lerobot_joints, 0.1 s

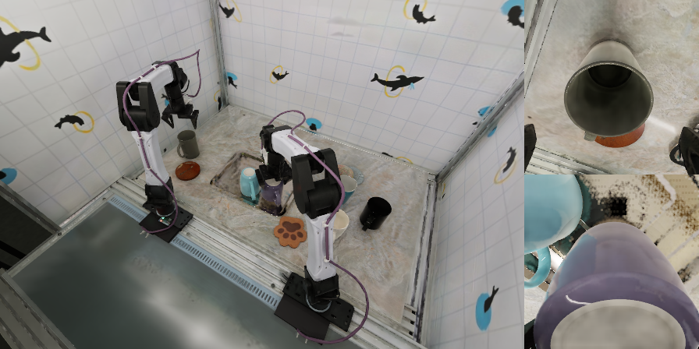R joints 48 114 93 -65 -1 1, 265 -9 96, 5 6 -100, 73 -69 0, 83. L joints 25 106 97 -82 0 0, 305 457 164, 0 0 -100, 46 -89 0, 95. Camera -249 -264 783, 58 34 -74, 51 -86 0
{"right_j1.pos": 48.3, "right_j2.pos": 113.9, "right_j3.pos": 93.1, "right_j4.pos": -64.9, "right_j5.pos": -0.9, "right_j6.pos": 1.0, "right_grip.pos": 87, "left_j1.pos": 25.1, "left_j2.pos": 105.7, "left_j3.pos": 97.4, "left_j4.pos": -81.9, "left_j5.pos": -0.3, "left_j6.pos": -0.4, "left_grip.pos": 100}

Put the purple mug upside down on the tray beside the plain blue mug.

{"right_j1.pos": 48.2, "right_j2.pos": 114.1, "right_j3.pos": 93.3, "right_j4.pos": -67.1, "right_j5.pos": -0.9, "right_j6.pos": 1.4, "right_grip.pos": 72, "left_j1.pos": 25.0, "left_j2.pos": 105.7, "left_j3.pos": 97.3, "left_j4.pos": -82.5, "left_j5.pos": -0.2, "left_j6.pos": -0.5, "left_grip.pos": 100}
